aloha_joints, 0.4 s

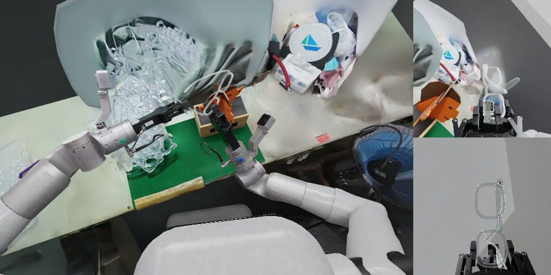R joints 20 35 -65 -100 126 -30 57, 407 -38 315, 60 39 70, 64 29 -71, 46. L joints -64 70 77 -115 -121 13 -20, 420 39 332, 38 -93 -3, -61 -27 74, 24. Camera 119 20 844, 37 -5 -93, -15 -99 0
[-1.119, 1.220, 1.342, -2.011, -2.112, 0.225, -0.344, 0.34, 0.351, 0.603, -1.138, -1.747, 2.196, -0.524, 0.992, 0.65]

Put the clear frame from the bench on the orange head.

[-1.112, 1.290, 1.343, -2.029, -2.109, 0.238, -0.392, 0.34, 0.351, 0.603, -1.138, -1.747, 2.196, -0.524, 0.992, 0.00]
